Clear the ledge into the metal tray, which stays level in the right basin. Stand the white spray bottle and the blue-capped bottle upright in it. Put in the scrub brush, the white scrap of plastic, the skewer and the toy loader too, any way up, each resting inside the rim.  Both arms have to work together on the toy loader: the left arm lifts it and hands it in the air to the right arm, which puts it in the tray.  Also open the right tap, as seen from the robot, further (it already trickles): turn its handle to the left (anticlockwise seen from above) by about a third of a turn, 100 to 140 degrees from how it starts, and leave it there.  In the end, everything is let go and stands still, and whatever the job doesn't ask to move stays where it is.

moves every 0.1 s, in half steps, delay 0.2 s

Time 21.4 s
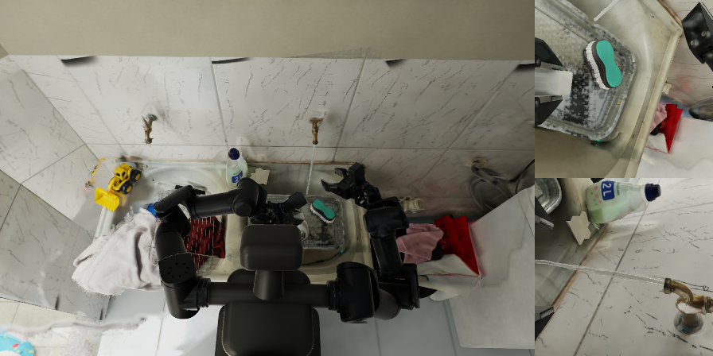C562 R562777403440541569576500565071e605781291 L533795366560576525536502407023e425757348

L500504498
L500504498
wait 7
R500500500502500500513 L498502498500502500540
R500500500502500500513 L498502498500502500540
R502502500500502500509 L498500500500500500540
L500496504500500500522
L500496502500500500509
L500496504
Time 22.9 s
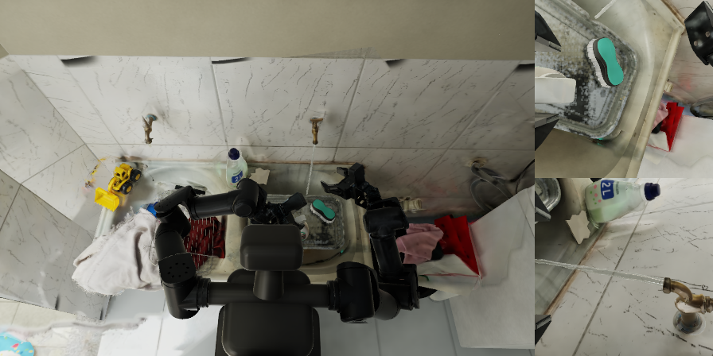C562 R562777403441541569576500565084e605781291 L533796365560576524536502407063e424757348

hold
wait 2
R472498506498498500500
R443496514498496498500
R423490519500494498500 L494480498
R421490519500494498500 L490460495
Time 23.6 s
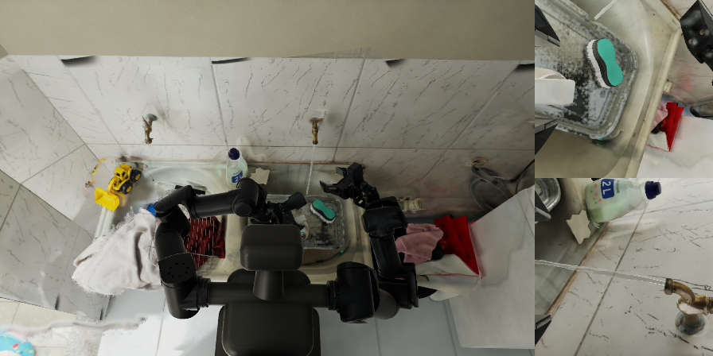C562 R558777404441542569576500565084e603782294 L533795366560576524536502407069e424756348

R427490517498494498500 L488450499
R427488517498494498500 L472454502502496500500
R426488521500494498500 L456456503502492500500
R422490521500494498500 L450456505502492500500
R425490519498494498500 L441476510500488500500
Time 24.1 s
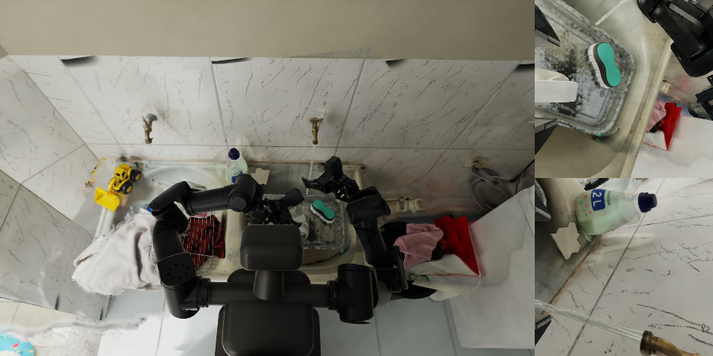C562 R540776409439544566573499568084e596783306 L527785365559577525538501408069e420753348

R423490519498494498500 L431496517500484500500
R425488519498494498500 L425508515498482502500
R449492511 L453504507500488502500
R451492513500496500500 L455504507500488500500e468510474
R441496516498496498500 L441508508498486500500e456510463
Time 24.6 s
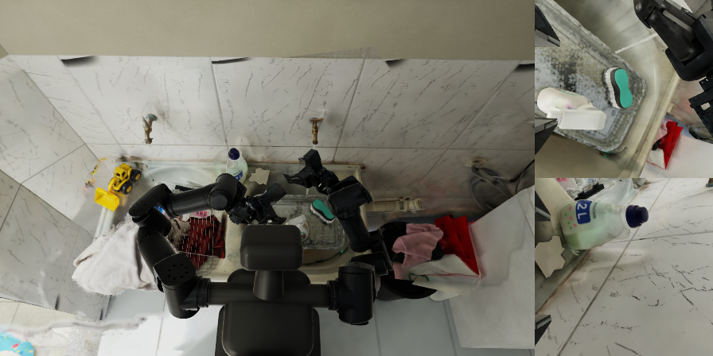C562 R523774413437546563570499571084e587782318 L512783368555577532549501413069e407750343

R423492517498494498500e467482548 L425512513498484502500
R451490513e486482533 L454506505498490502500
R455492513500496498500 L455506507498488500500
R443496516498496498500 L441508510498486500500
R423494515496494498500 L425510515498482502500
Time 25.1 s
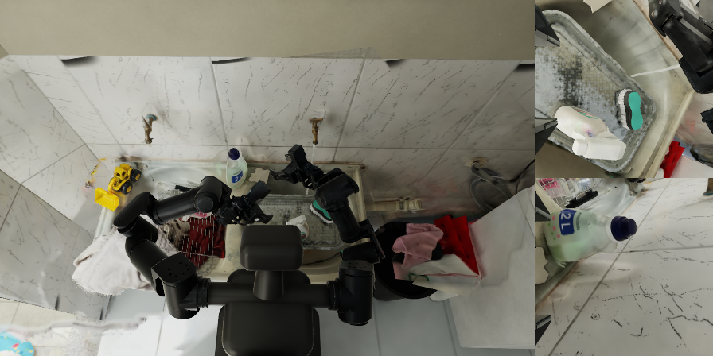C562 R512774416437548561569499572084e582780325 L500784370551578536557500418069e398750336

R449492511 L453506507500488502500
R451490511500496498500e486476531 L454506505500490502500
R443496516498496496500e482470537 L441508508498486500500
R431494519498494496500 L425510517498482502500
R451490513 L453508507498488502500
